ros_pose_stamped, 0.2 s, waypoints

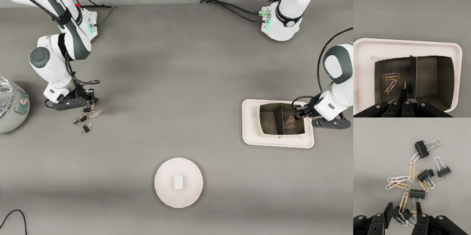R 413 -417 68, 3 3 -100, 18 -98 -2, 41. L 515 486 131, 1 -22 -98, 0 -98 22, 2. Camera 835 42 1035, -34 -4 -94, -1 100 -4
right_pose: {position: {x: 0.4133, y: -0.4171, z: 0.0678}, orientation: {x: -0.996, y: -0.088, z: -0.015, w: 0.011}}
right_gripper: {position: 0.0409}
left_pose: {position: {x: 0.5151, y: 0.4861, z: 0.1305}, orientation: {x: 0.994, y: -0.001, z: 0.004, w: 0.111}}
left_gripper: {position: 0.0017}

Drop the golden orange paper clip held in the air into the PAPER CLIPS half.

right_pose: {position: {x: 0.4091, y: -0.4391, z: 0.0571}, orientation: {x: -0.998, y: -0.067, z: -0.001, w: 0.000}}
right_gripper: {position: 0.0408}
left_pose: {position: {x: 0.5003, y: 0.5005, z: 0.1405}, orientation: {x: 0.994, y: 0.010, z: 0.002, w: 0.107}}
left_gripper: {position: 0.0004}
